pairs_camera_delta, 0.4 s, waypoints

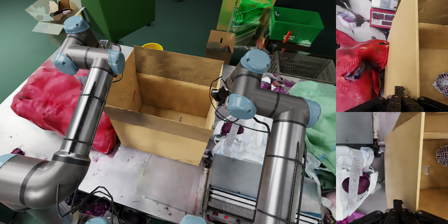R 231 -38 802, -6 34 94, -95 -31 5, 0. L -263 -160 889, 17 44 88, 96 12 -25, 0. Camera 1093, 0 -58 -82

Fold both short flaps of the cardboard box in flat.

R: position x=-114 y=+14 z=+75 rotation rx=-7.7 ry=-7.4 rz=-7.9 grip=+1 | L: position x=+113 y=+66 z=+36 rotation rx=-5.5 ry=+5.3 rz=+11.0
